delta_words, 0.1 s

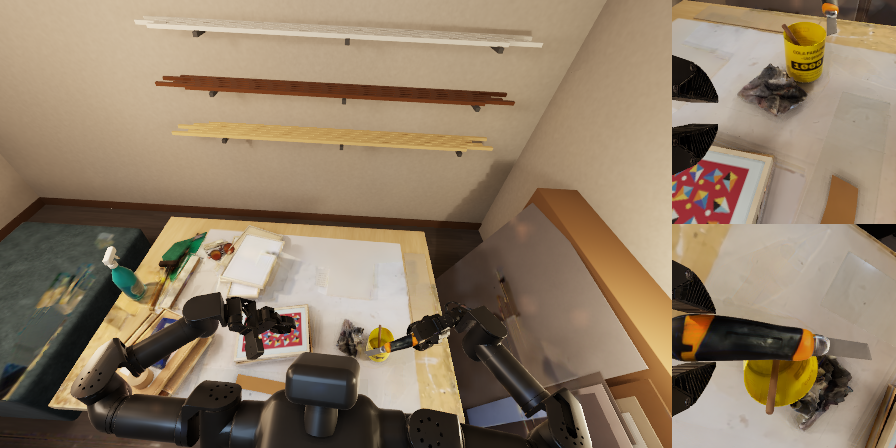R 328 1058 448, -33 94 9, -37 -22 90, 43. L -129 1007 464, 61 77 19, -74 64 -21, 19. Camera 1241, 3 71 70, 100 -4 0

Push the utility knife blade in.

R left 55 up 24 away 20 tipaway 14 close 43 L right 46 down 23 near 7 tipnear 1 cw 3 close 11
